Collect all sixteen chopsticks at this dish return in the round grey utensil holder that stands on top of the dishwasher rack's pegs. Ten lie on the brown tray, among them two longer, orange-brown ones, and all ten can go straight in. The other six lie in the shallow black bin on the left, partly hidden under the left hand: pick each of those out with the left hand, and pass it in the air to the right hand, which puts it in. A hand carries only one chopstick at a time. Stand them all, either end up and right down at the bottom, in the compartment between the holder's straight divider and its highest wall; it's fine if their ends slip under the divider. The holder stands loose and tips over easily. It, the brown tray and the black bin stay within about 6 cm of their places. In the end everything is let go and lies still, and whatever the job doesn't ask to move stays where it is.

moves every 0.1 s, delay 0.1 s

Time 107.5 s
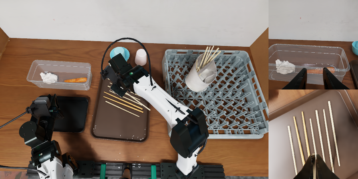C564 R488676343468589532555490583003 L420664325496509600600500504019

R542403514517504519497
R542403512517503518497
R541400512518503518497
R541395511519503519497
R542391508521503519497
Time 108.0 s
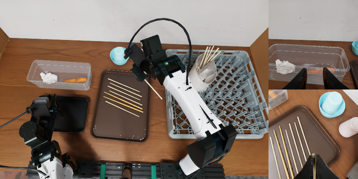C564 R507651354459577550568489573003 L420664325496509600600500504019

R542390506521503519497
R541392503521502518497
R542394501521502518497
R542399501520502517497
R547412502518502517497
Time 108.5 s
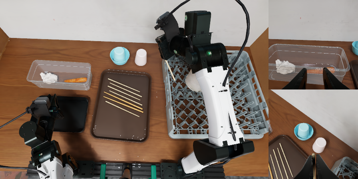C564 R527618364454554570578488561003 L420664325496509600600500504019

R550424504516503517497
R558437502516503517497
R561442500517502517497
R563452496516501516497
R561464494515499516497
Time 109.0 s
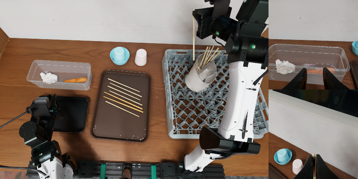C564 R556596373457528586588492547003 L420664325496509600600500504019

R551477492511498514497
R541485489507497513497
R521481485506496509497
R510483486504495507497
R500485486503495504498
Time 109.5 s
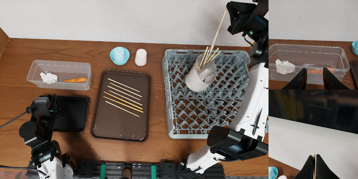C564 R580591376459509591591499541003 L420664325496509600600500504019

R496486487502496502497
R494486487502497501497
R493484487503497500497
R494484487503497499497
R494484487503498499497
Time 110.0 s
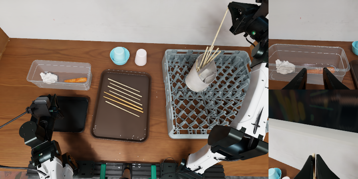C564 R581592376457508590590503543003 L420664325496509600600500504019

R495484488503498499497
R495485488503499499497
R495485489503499498497
R495485490504500498497
R496486491504500498497
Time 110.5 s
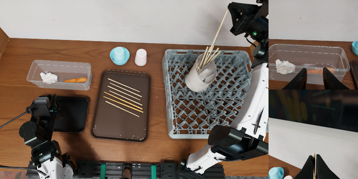C564 R581591375455508589589504545003 L420664325496509600600500504019

R497489494503500498497
R499495498
hold
R502503502
R502503502
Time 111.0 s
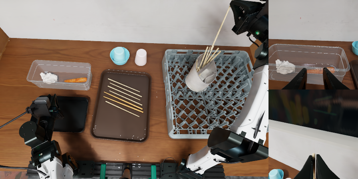C564 R580587373455505589589500545003 L420664325496509600600500504019

R501503502
R501503502
R501503502
R501503502
R501503502
R501503502
R501503502
R501508502
R501512502
R500526501
R499534498
R498544495
R497551495
